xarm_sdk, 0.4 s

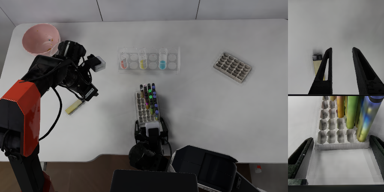R 277 10 14, 92 14 -36, 14 -99 -2, 78. L 359 203 90, 14 -30 -94, -73 -68 11, 26. Camera 8 -15 868, 40 5 -92, 3 -100 -4
right.set_servo_cartesian([276.9, 10.1, 14.2, -177.2, -68.8, 5.5])
right.set_gripper_position(694)
left.set_servo_cartesian([359.4, 203.2, 89.6, 173.2, -18.2, -44.8])
left.set_gripper_position(229)

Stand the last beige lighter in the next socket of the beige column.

right.set_servo_cartesian([277.0, 9.9, 14.3, -176.8, -68.8, 5.2])
right.set_gripper_position(590)
left.set_servo_cartesian([360.8, 239.5, 64.7, 176.9, -0.9, -43.7])
left.set_gripper_position(226)
